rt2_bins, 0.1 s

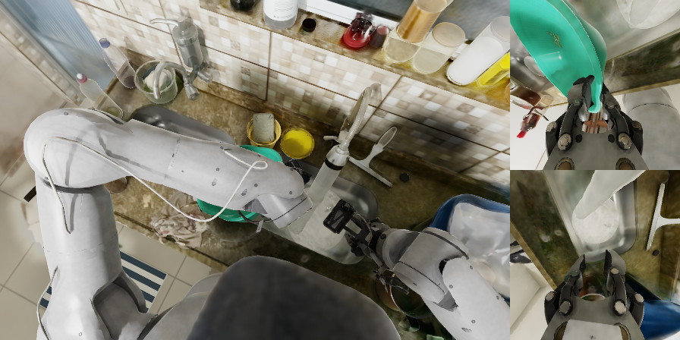R 363 -146 169, 24 31 -92, 95 -27 16, 34. L 332 93 156, 9 17 -98, -49 -85 -19, 7. Camera 175 41 872, 32 14 -94, 41 -91 0

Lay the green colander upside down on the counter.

0 128 128 128 128 128 128 184 129 129 118 128 128 128 255
